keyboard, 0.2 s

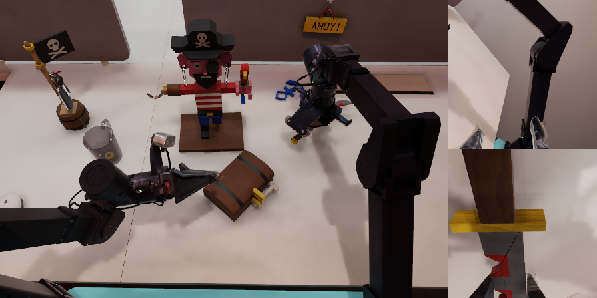R 258 639 511, 19 97 14, -65 2 76, 22. L -29 486 252, 99 -13 11, -4 -80 -60, 36. Camera 690, -1 84 54, 100 1 0

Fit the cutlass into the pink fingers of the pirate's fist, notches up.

R> x22
